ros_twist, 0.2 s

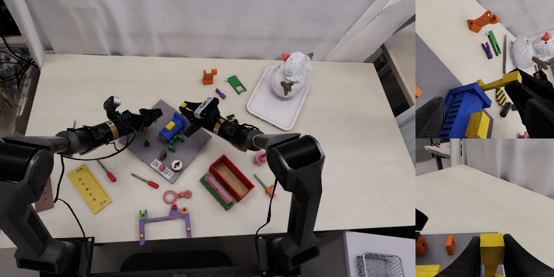R 442 -14 119, 60 76 -26, 78 -62 0, 18. L 406 92 121, 58 -73 -37, -18 -55 81, 69. Camera -3 0 859, 41 -11 -91, -2 -99 11

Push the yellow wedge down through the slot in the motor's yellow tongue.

right_twist: {linear: {x: -0.003, y: 0.000, z: -0.027}, angular: {x: 0.00, y: 0.00, z: 0.00}}
right_gripper: {position: 0.000}
left_twist: {linear: {x: 0.000, y: 0.000, z: 0.000}, angular: {x: 0.00, y: 0.00, z: 0.00}}
left_gripper: {position: 0.069}
